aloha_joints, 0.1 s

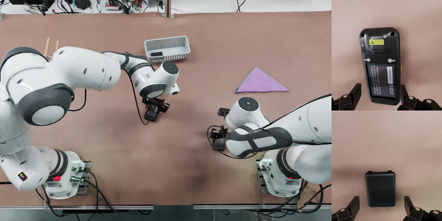R joints 34 -6 35 -170 41 159 41, 107 -256 39, -19 3 -98, -16 -99 0, 76. L joints -48 28 -10 -116 8 127 -40, 282 98 42, -15 25 -96, -40 -90 -17, 66. Camera -98 28 1036, 35 0 -94, -1 -100 0
[-0.840, 0.494, -0.172, -2.031, 0.146, 2.218, -0.702, 0.76, 0.595, -0.099, 0.608, -2.968, 0.711, 2.773, 0.709, 0.87]

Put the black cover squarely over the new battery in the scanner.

[-0.835, 0.437, -0.180, -2.041, 0.131, 2.178, -0.695, 0.75, 0.593, 0.034, 0.608, -2.944, 0.720, 2.880, 0.685, 0.87]
